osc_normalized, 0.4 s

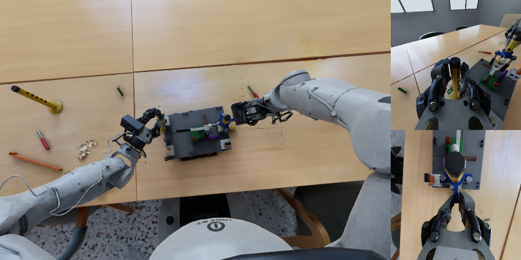R 423 -145 161, -8 60 -80, 99 15 1, 10. L 457 147 204, 79 -62 -4, -62 -79 -1, 23. Camera 238 32 909, 20 -2 -98, -9 -100 0

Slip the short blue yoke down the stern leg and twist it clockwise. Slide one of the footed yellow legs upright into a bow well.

[-0.016, -0.005, 0.001, -0.002, 0.001, -0.096, 1.00, -0.001, -0.027, -0.001, -0.020, -0.008, -0.005, 1.00]
